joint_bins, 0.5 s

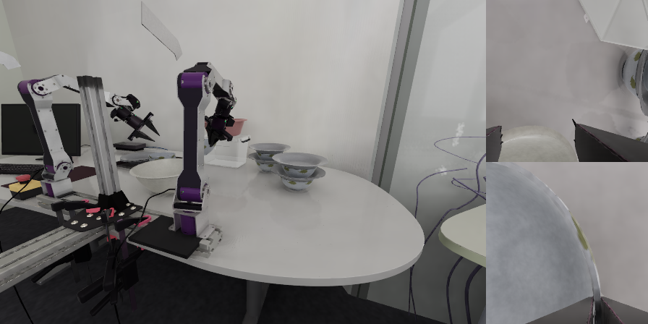R joints 11 100 88 -64 -25 31, 350 -151 196, 13 45 -89, -23 -85 -47, 4. L joints -2 88 67 -35 34 -51, 375 182 207, 47 -56 -68, 42 -54 73, 35. Camera -372 -583 348, 90 36 -27, 37 -93 0

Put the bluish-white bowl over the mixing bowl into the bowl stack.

128 128 127 128 128 128 0 93 169 207 57 126 165 102
